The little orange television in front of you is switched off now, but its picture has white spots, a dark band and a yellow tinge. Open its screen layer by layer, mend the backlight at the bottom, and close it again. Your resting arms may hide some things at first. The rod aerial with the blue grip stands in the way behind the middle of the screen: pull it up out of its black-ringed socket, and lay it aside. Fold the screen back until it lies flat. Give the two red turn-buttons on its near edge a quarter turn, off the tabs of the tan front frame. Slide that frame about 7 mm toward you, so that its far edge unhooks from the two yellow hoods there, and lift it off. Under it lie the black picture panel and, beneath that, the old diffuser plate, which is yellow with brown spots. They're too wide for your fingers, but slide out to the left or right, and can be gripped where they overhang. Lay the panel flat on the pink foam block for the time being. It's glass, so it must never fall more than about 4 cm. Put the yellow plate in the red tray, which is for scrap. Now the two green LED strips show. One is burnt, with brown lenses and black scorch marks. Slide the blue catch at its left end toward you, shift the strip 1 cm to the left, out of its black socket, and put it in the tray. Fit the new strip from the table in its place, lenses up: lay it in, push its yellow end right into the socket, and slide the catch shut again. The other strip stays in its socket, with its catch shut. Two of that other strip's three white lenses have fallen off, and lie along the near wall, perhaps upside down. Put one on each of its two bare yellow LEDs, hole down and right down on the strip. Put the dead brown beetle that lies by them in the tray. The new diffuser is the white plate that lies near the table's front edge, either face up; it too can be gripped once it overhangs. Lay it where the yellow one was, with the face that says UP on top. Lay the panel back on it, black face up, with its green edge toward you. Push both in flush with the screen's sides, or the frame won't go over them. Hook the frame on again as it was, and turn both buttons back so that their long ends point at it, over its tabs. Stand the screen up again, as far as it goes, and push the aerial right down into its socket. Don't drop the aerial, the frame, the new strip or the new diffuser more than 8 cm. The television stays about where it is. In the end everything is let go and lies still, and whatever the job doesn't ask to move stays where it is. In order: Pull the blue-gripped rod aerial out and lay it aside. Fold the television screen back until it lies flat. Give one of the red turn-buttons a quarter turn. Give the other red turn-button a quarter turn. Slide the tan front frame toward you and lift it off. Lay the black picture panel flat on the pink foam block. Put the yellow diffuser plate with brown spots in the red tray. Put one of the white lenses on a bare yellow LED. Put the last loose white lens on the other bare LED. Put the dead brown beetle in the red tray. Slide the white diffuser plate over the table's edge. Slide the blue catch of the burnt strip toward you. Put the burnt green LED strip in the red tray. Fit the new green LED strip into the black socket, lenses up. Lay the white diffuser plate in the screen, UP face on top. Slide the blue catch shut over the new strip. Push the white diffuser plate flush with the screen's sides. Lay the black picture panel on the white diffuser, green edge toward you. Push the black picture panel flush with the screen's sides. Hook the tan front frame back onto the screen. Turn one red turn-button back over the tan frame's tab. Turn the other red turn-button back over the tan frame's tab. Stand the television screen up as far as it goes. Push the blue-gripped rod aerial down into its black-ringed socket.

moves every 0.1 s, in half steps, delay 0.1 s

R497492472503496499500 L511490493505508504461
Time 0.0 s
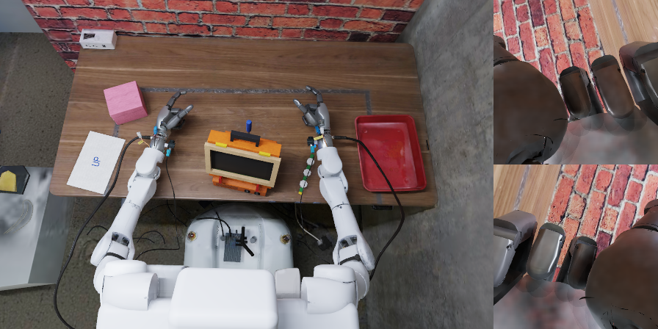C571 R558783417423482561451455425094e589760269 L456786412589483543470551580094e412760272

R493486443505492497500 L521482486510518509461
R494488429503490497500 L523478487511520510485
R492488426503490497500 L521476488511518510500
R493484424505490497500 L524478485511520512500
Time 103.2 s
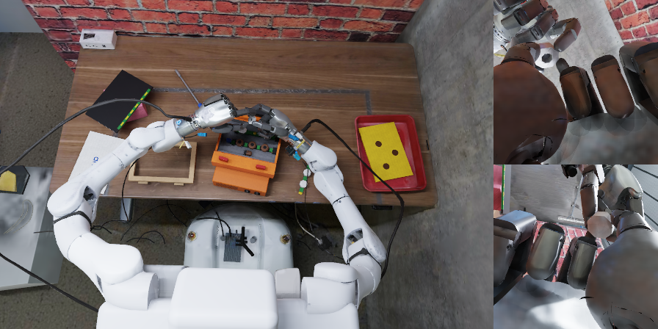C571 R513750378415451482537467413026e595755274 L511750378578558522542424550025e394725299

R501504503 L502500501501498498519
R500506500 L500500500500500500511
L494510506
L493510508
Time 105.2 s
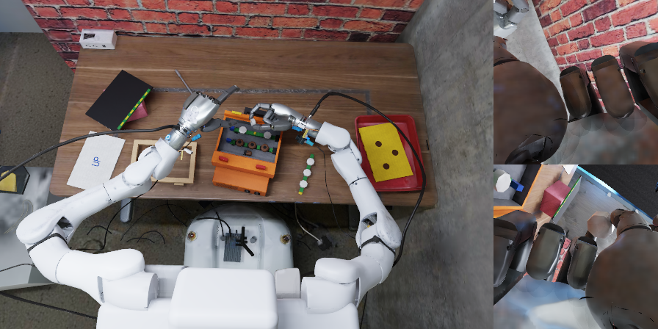C571 R514761380406508468529474408026e603743284 L497736383564559550503433575091e380721281

R503512511519494466490 L480510504483466486500
R501510511519494466490 L474510502484468484500
R501510509519496466490 L473514500483470482500
R501510509519494468490 L464518501483470482500
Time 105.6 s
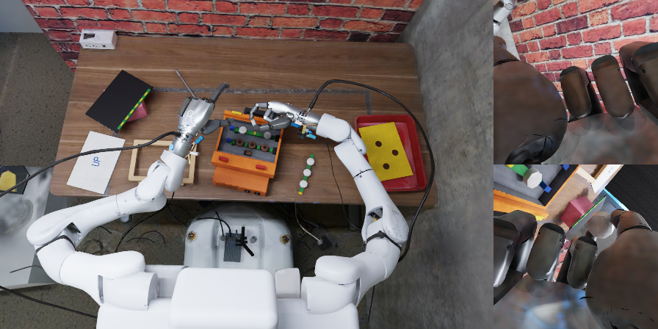C571 R515765382412535467527479406026e605737287 L492737384558558558478443579091e383728280

R502512507517494468490 L463520498482470479500
R499512508517494466490 L453526495482472477500
R499510508519494466490 L446532491483474475500
R499510510519494468490 L435540487481476475500
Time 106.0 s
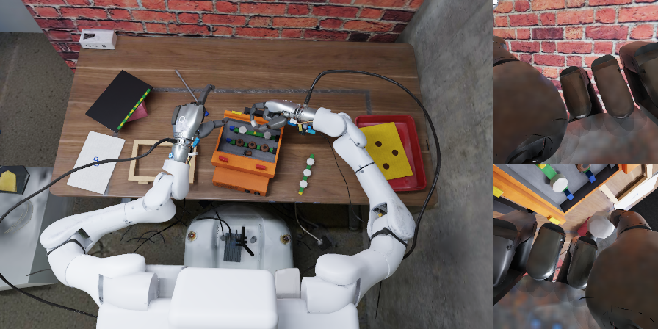C571 R515769383425558469527484405026e607733289 L484740384555556562455458578091e387736277

R501510509519494468490 L431544486481478475500
R500504506511496480490 L450530492488486484500
R498502506510496482490 L451532488488488486500e502524442
R502510507512496477490 L442538483485486481500e502524429
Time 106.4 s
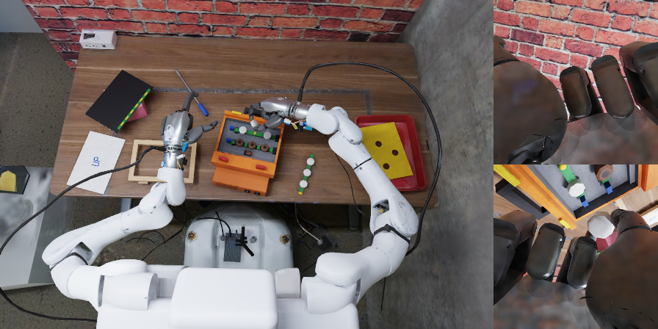C571 R516773384440575474527489404026e608729291 L473745382556553563440474575091e388742266

R499506504511496478490 L443544481483488482500
R499504504511496480490 L439542480485490482500
R501506504513496481490 L435538479487490483500
R500506506513496479490 L428546477485488482500e498504415
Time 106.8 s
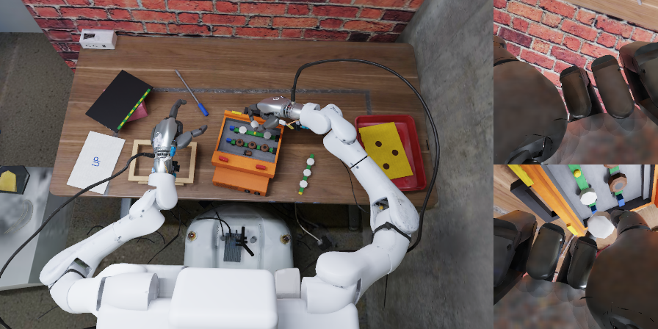C571 R516775385453585479529492405026e608727293 L463751377560551561433491573091e387744253

R500508506511496478490 L426550476483488482500e503502415
R498506506511496478490 L425552471483490482500
R494506504513496479490 L425550471485490482500
R495502503508498488490 L447538481489494490500
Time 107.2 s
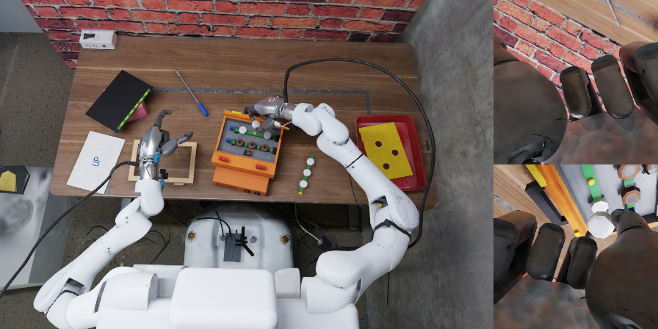C571 R517778386467593485530496405026e607726294 L451758373564548560428508569091e387743239

R493502502506496487490 L448538479487494489500
R498506506510496482490 L441538475485492487500
R494504504513496479490 L428546470484490484500
R495502503509498486490 L448536479489494490500
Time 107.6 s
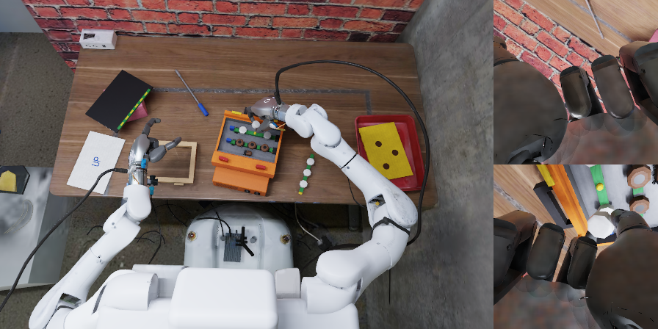C571 R517780387479597491531498405026e606726296 L441763369566546559427521566091e387741229

R493502502506496487490 L446536478489494490500
R498506506510496482490 L442536473487494487500
R496506505513496479490 L426544468484490484500
R493502502508498488490 L447534476489492490500
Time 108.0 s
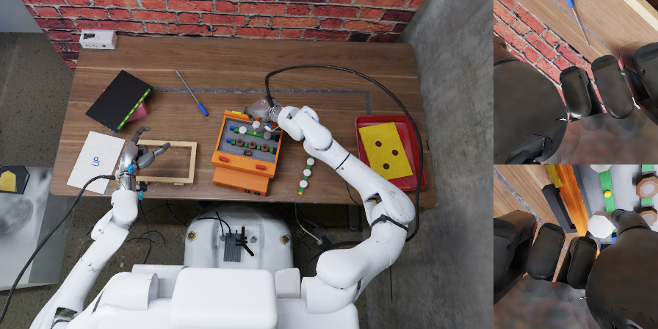C571 R517782387491600497533500406026e605726298 L432769364569544558428532561091e388739220

R493504502506496487490 L447532476489492490500
R498506506510496482490 L444532471487492487500
R494506504511496480490 L431538467485490487500
R493504502506498487490 L449530475489492490500
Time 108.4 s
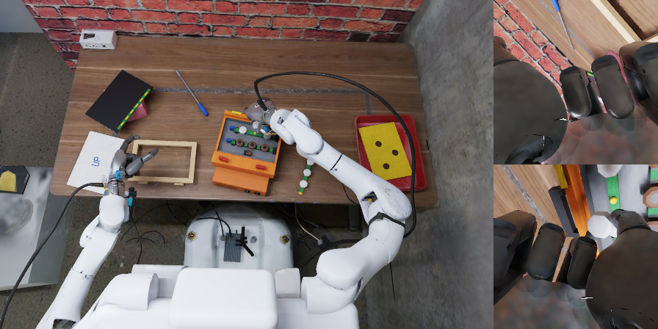C571 R517783388501600501535501406026e603726299 L424772360570542558428541556091e390738214

R494504500504498493490 L455524477490494492500
R497506503 L461522479492494493500
R497506501503500497490 L460524481492494493500
R497506501 L470520482492496493500
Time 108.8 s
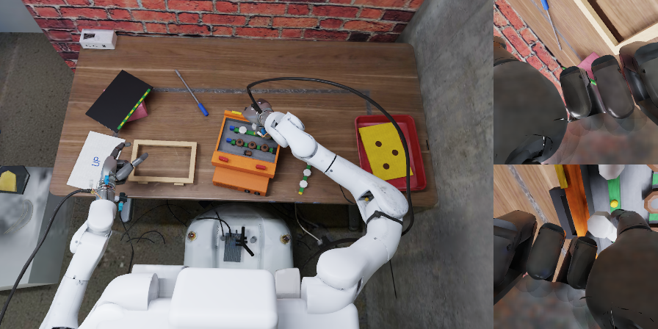C571 R517785388507600505536502407025e602727300 L415776356570540559429549550091e392736209

R497506501 L473516485493496496500
R496506499501498498490 L477516488495496496500
R497504501 L481518487495496496500
R496504501 L483518488495498496500
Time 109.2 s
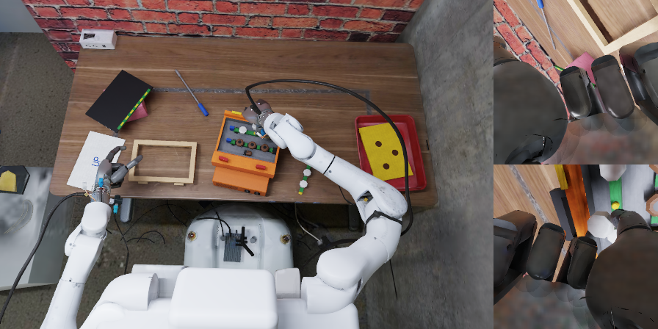C571 R517787388508600505537502407025e601727301 L412777354570539560430553548091e392736207

R497502501 L483516488495498496500
R497502501 L482514490494498498500
L488512492
L492512493
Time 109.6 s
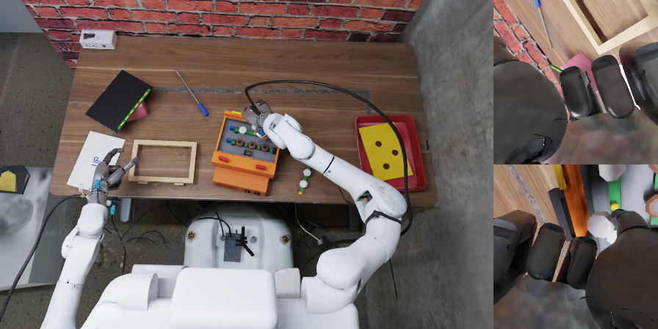C571 R517787388508600505537502407025e601727301 L409778353570539560430555546091e393736206

L496512494
L497512495
L497510495
L497510495
L497510495
L497510495
L497510495
L497508497
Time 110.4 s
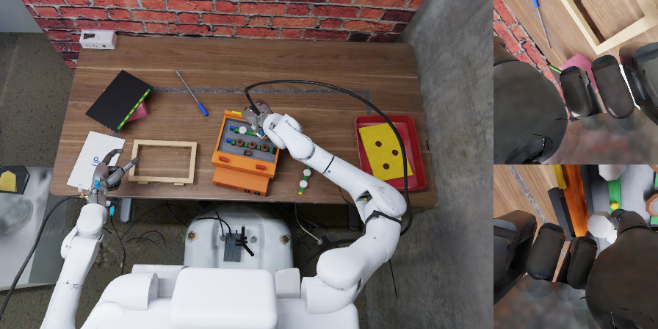C571 R516787388508600505537502407025e601727301 L409778353570539560430555546091e393735206

L499506497
hold
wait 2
R500504500501500498490 L475510486494494492500
R501510498 L450518473490490484500
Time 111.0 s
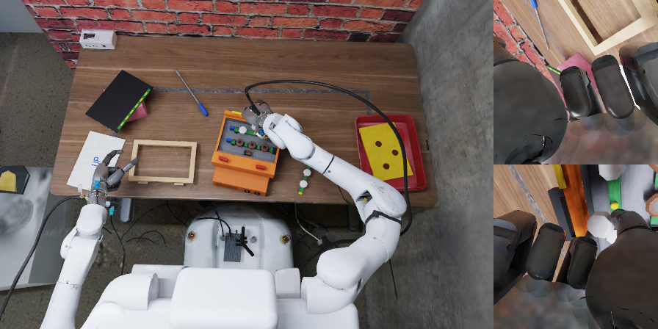C571 R516787388509599506537502407025e601727301 L408780352571539559431558544091e393735205

R501514498499502497490 L429522466487486483500
R501510498 L449514477492490491500
R499508497 L450510478492488491500
R501510498 L445510469490486484500
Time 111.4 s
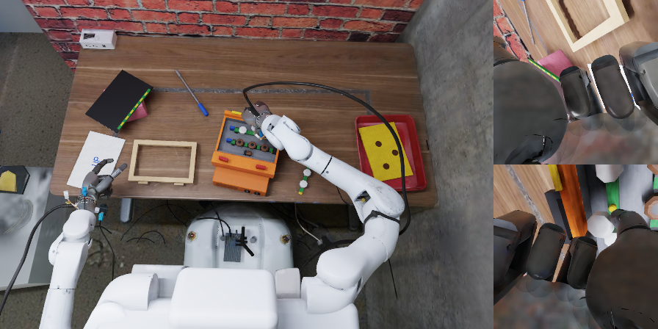C571 R516789388510599505536502407025e600728301 L398783346570536562434567535091e395734202

R501514498501502498490 L431514465488484484500
R501514498 L428512464488482486500
R499516496499502497490 L430510464486482485500
R501514498 L433510466488484486500
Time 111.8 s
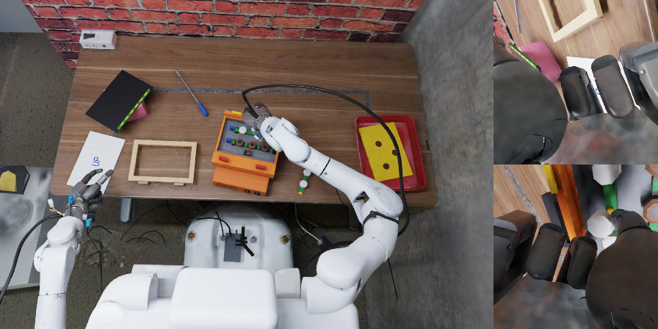C571 R516791388511599506536502407025e600729301 L387786340567534566439576523091e396734201

R501514498 L431506467490480484500
R502514501 L433502468490478484500
R500512500 L442498473492482487500
R500510500 L450496480493484489500
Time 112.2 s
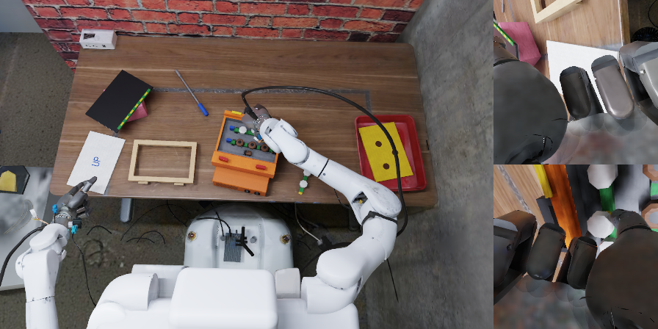C571 R516794387511599505535501406025e599730301 L376788333562532571447584509091e396734200

R500508500 L459498483493486489500
R501506498 L464498486496490492500
R501506498 L471498491497492495500
R500504500 L479498493497494495500
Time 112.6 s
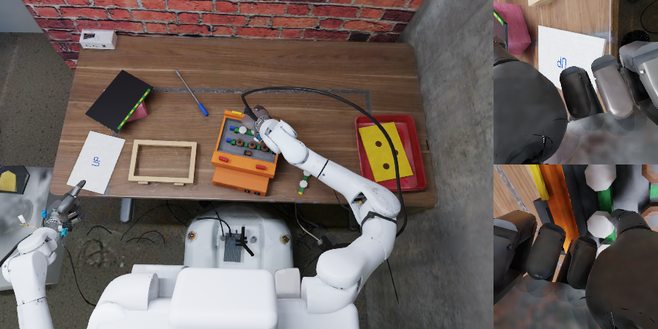C571 R516796387511599505535501406025e599731300 L368788329558531575452588501091e396734200

R500504500 L483496494497494497500e487482500
L483496494497494497500e484478497
R500502500 L483500493
L489500496
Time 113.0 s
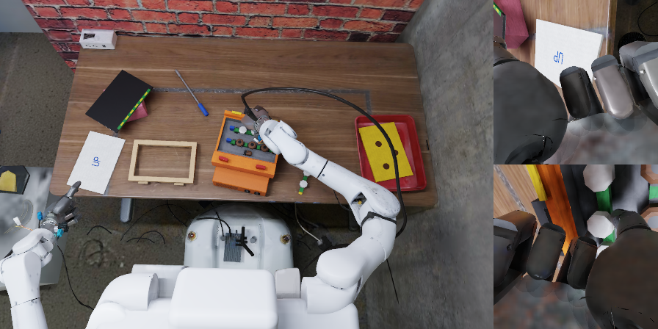C571 R516796387511599505535501406025e599731300 L366788327556531577455589497091e394732200

L496498501
R500504500
R500506500
R500508500
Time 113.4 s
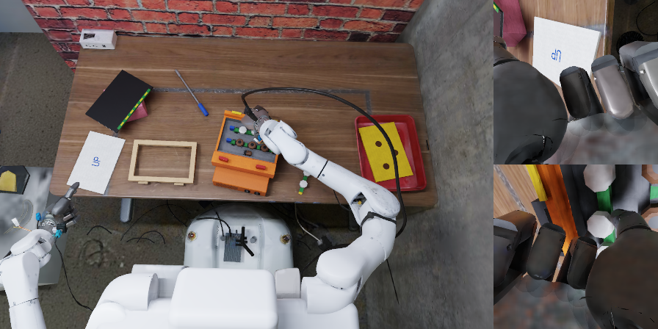C571 R516797387511599505535501406025e598731300 L365788327556531577455589497091e394731200

R500508500
R500506500 Le492486498
Le493486496
hold
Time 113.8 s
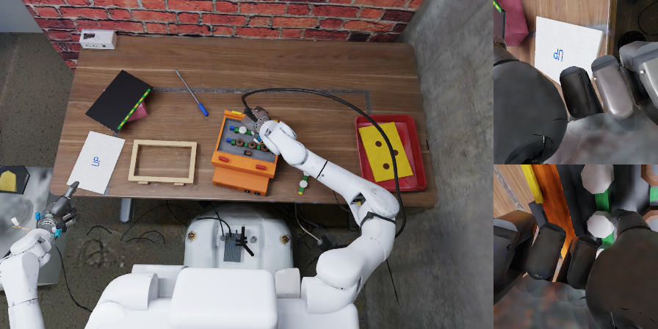C571 R516798388511599505535501406025e598731300 L364787327556531577455589497091e393730200

L503504499
hold
hold
hold
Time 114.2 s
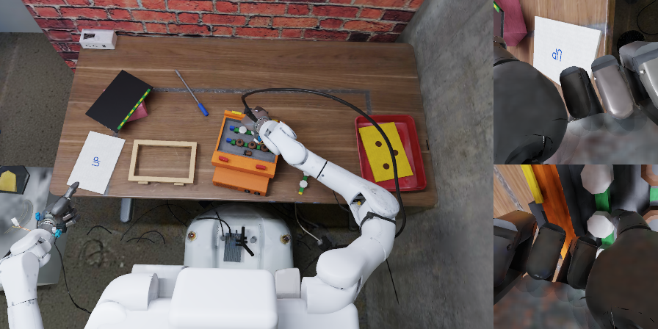C571 R516798388511599505535501406025e598732300 L365788327556531577455589497091e393729200

hold
R501500498500500500514
R501500498500500500513
R501500498500500500508
hold
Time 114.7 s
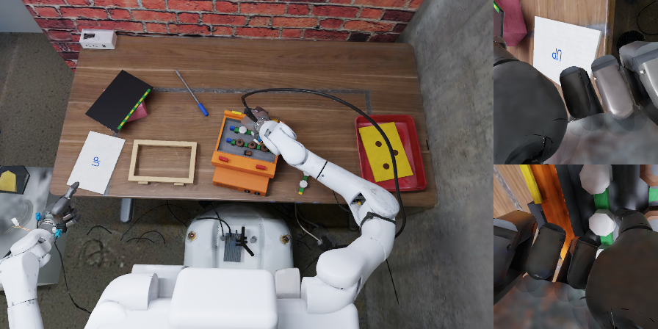C571 R516798387511599505535501406032e598732300 L365788327556531577455589497091e393729200

R502492501
R502484501
R502472501
R501464504
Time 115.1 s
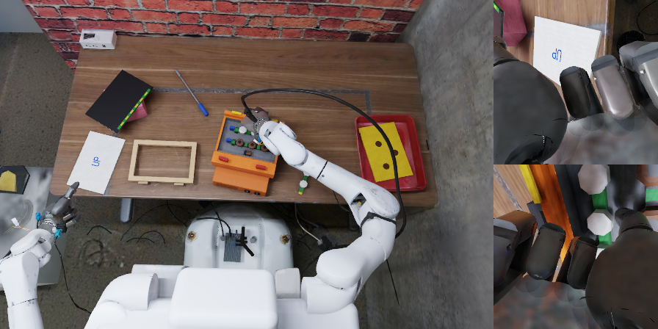C571 R516796386512599504535500406033e599731300 L365788327556531577455589497091e393729200

R502452507
R502446507
R502460507
R502480507
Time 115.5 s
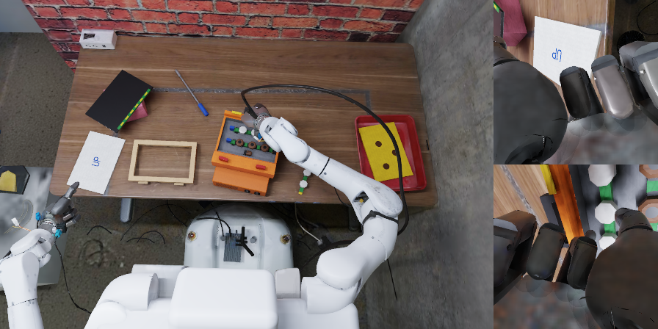C571 R516789387511599505535501406033e599729301 L365788327556531577455589497092e393729200

R502494501
R502496501
R501496503
R503496503
R501496503
R501496503
R501496503
R501496503
R501496503
R501496503
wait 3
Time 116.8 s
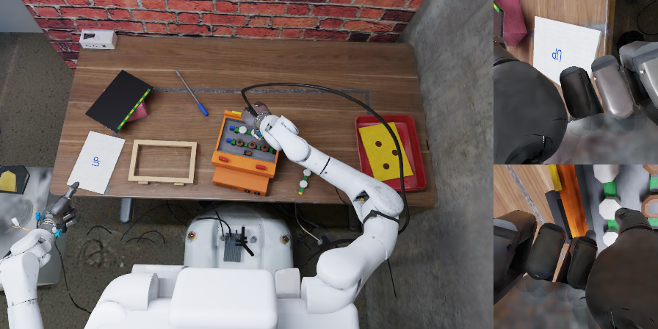C571 R516788387511599505535501406033e600728301 L365788327556531577455589497092e393729200

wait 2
R497502491500486500500
R494502479500470500500
R495500475500464500500
R497498478500466500500
R495498477500466500500
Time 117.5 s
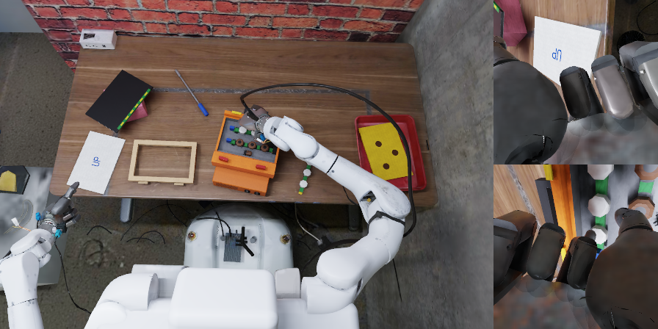C571 R515788383510599507553501415033e603725300 L365788327556531577455589497092e393729200

R495500477500464500500
R495502477500464500500
R495504477500466500500
R493502475499466502500
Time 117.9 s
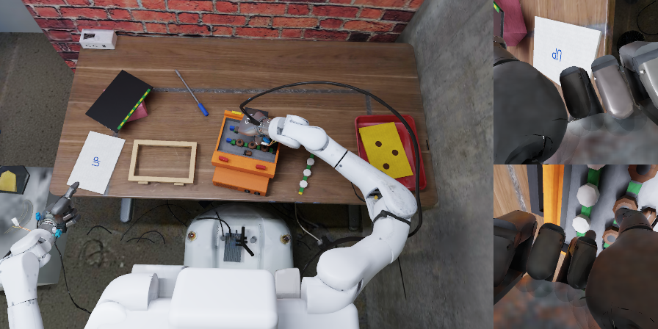C571 R513788377507599510575501433033e605721300 L365788327556531577455589497092e393729200

R493502475497464501500
R500502487498478499500
R497502491501482498500
R493502483500478500500
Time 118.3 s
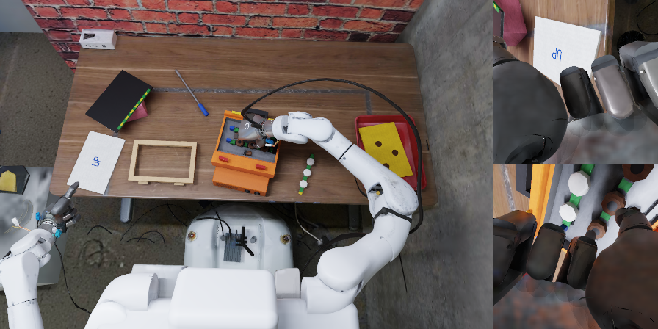C571 R512788374505599510585501447033e605719302 L365788327556531577455589497092e393729200

R491504482500476500500
R496502492500488500500
R495502490500488500500
R492502485500482500500
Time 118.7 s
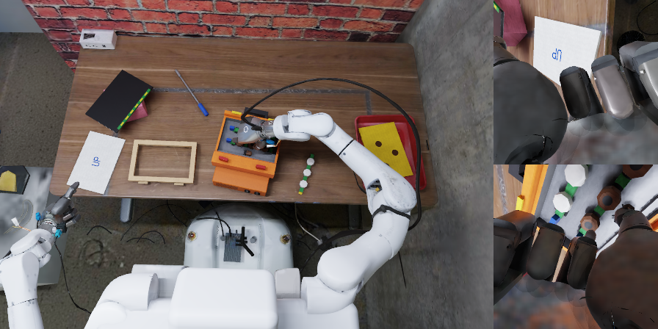C571 R511788372503599510590501457033e604718304 L365788327556531577455589497092e393729200

R492502485500478500500
R494502487500482500500
R498502493500492500500
R497504497
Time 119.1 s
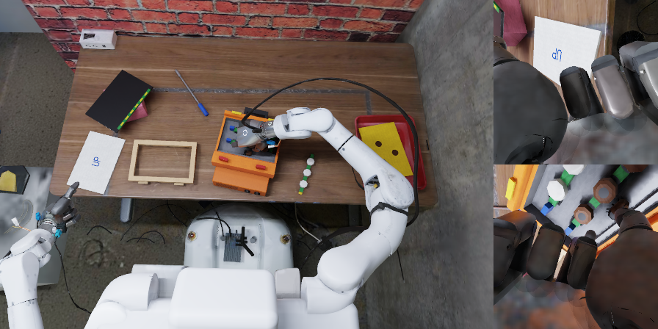C571 R510788369502599510595502468033e602717306 L365788327556531577455589497092e393729200

R499504497
R499504497
R497504497
R499504497
R497504497
R497504497
R497504495
R499504496
R499504497
R499504497
R499504497
R497502497
R497502497
R499502497
R499502497
R499504496
R499504496
R499502497
R499502497
R499502496
R499502496
R499502497
R499502497
R500520494
R501538492
R499550489
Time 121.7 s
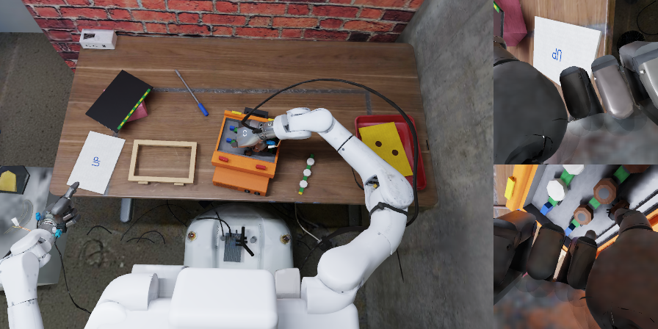C571 R510790370502599511595502469033e602717306 L365788327556531577455589497092e393729200

R499550489
R497538491
R498528493
R497520495
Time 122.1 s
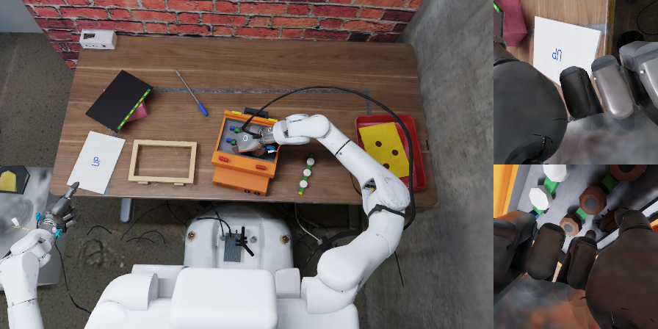C571 R511797369502599511595502468033e601721305 L365788327556531577455589497092e393729200

R497520495
R497514495498498499484
R497508495498498499484
R499504496500498500493
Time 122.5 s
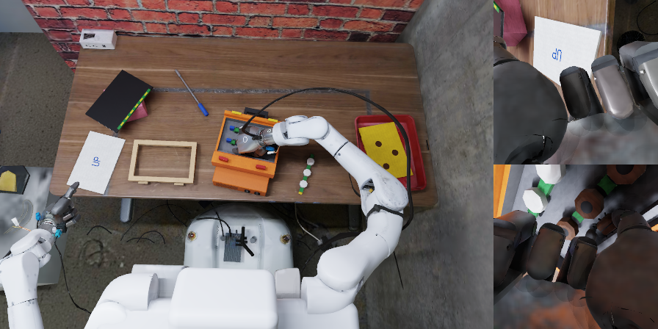C571 R511800368502599510595502469026e600722305 L365788327556531577455589497092e393729200

R499504496
R499504496
R499504496
R499504496498500499506
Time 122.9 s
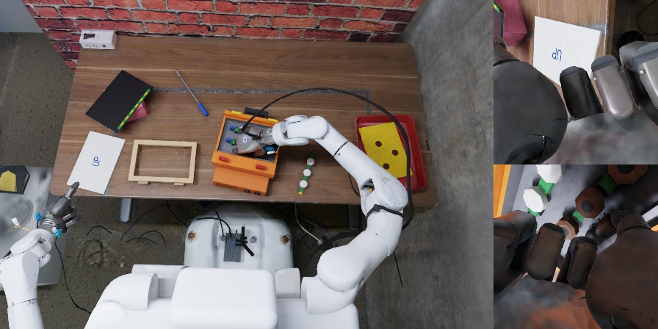C571 R510799369502599511595502469026e600722305 L365788327556531577455589497092e393729200

R499504496
R499504496
R499502497
R499494497
R499484497
R499466497
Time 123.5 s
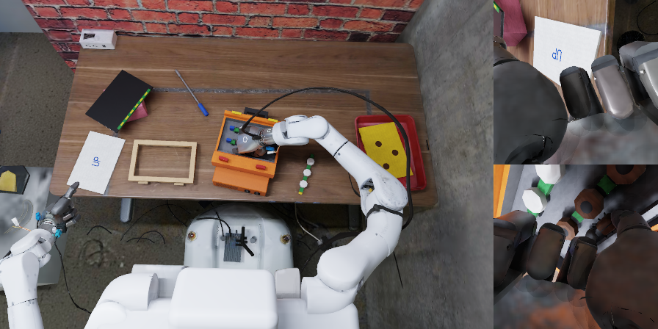C571 R511799368502599510595501468026e601721305 L365788327556531577455589497092e393729200

R497452497
R496444499
R501440504
R501460504
